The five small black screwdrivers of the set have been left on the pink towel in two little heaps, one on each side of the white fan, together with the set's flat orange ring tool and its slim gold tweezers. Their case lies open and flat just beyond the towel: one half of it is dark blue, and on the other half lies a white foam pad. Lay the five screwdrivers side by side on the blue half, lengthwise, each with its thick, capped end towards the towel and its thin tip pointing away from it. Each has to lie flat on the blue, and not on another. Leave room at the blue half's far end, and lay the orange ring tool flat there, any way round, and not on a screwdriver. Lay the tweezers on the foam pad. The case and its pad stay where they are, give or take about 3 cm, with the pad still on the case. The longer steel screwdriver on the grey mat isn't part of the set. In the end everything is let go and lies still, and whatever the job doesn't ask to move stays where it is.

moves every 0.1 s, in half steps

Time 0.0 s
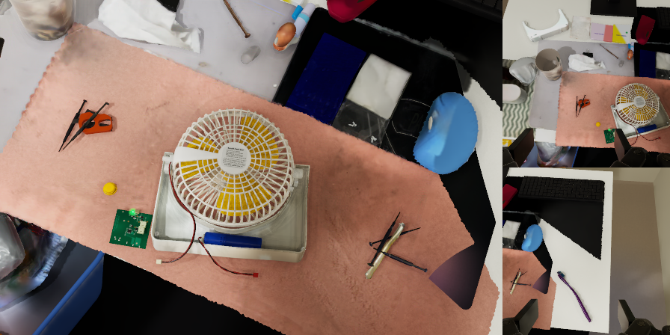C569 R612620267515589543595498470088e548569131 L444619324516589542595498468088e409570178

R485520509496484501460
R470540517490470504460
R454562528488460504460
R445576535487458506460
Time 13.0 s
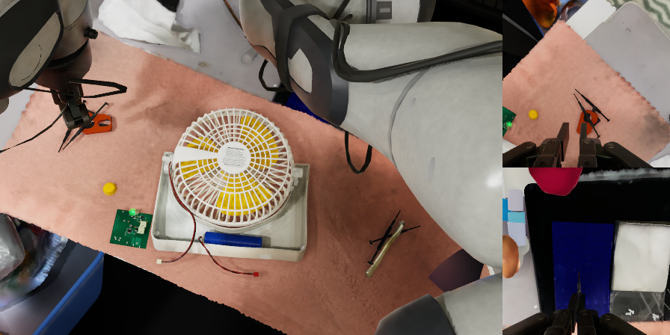C569 R532710361500600491590496457005e547591259 L450694341492600497457499590016e428546263

R456518517502504510495 L507562527505450491500
R458518515500504510495 L508548521503462493500
R457520511499504508495 L511542518503468493500
R463520510499502506495 L509534519503472495500
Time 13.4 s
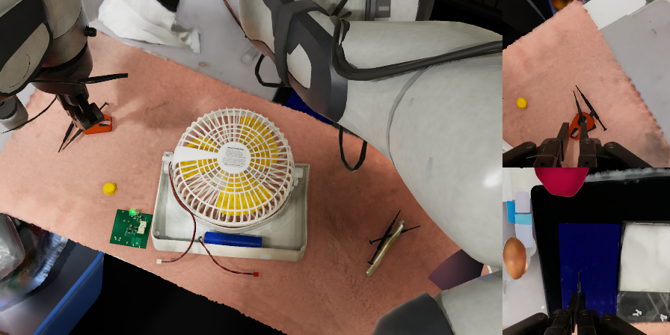C569 R529711362497600492590499456005e547592259 L451701343497600497438501579016e422550271

R471518507 L507528519504474497500e509514531
R481510505 L507526515504478499500e516512524
R490502502 L506518513504484499500
R500494500 L510514511504480497500
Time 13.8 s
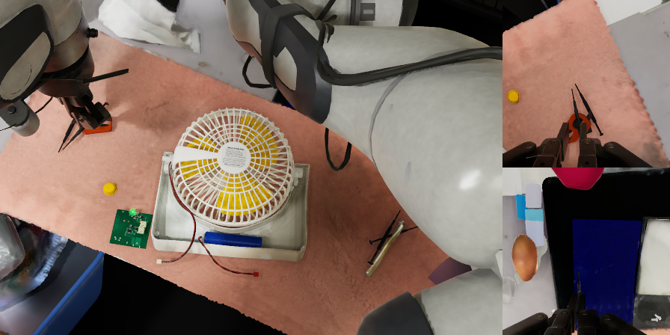C569 R525713363496600491590500456005e546596260 L451705344498600498431500572016e423552275

R506490499 L510514509504476497500
R506492497 L506516509504472497500e524506512
R505494495 L505520507503472495500e534506511
R501496494 L509514503504480497500
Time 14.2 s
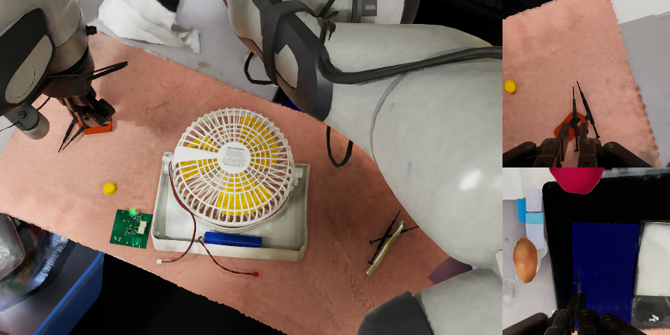C569 R526713364496600491590499456005e546596260 L451708346499600499422500563016e425552277

R501498494 L508508501502488498500
R499496494 L506502499502494498500
R501496494
R501498494
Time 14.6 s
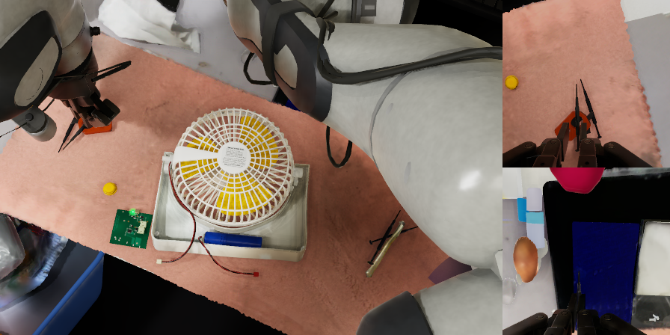C569 R526713364496600491590499456005e546596260 L452708346500600499421500561016e427553277

R501496494
R501498494
R501498494 L501500496
R501498494 L503500495
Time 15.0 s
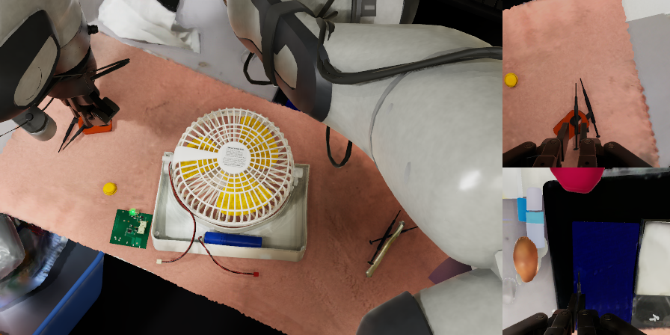C569 R526713364496600491590499456005e546596260 L452708346500600500420500559016e427553277

R501498496 L501500496
R501496496
hold
hold
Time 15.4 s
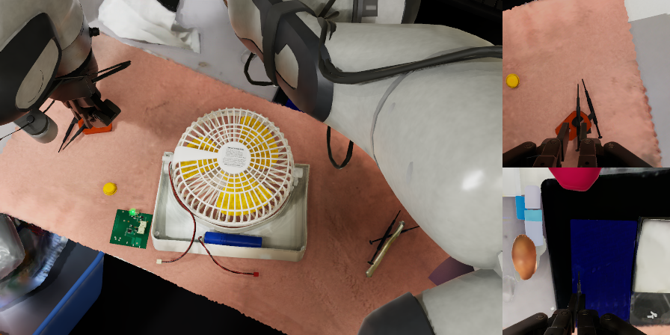C569 R526712363496600491590499456005e546595260 L452709346500600500420500560016e428553277

hold
hold
hold
R501502504
R501502504
R501502504
R501502504
R501502504
R501502504
R501502504
R501502504
R501502504
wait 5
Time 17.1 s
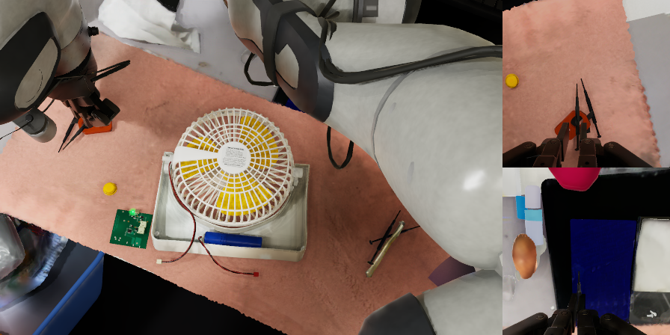C569 R526712363496600491590499456005e546594260 L452708346500600500420500560016e428553277

R500502502500500500514 L497506496
R500502502500500500506 L493510497
R500502502500500500505 L493514497
R500502502500500500494 L496518501e518508511
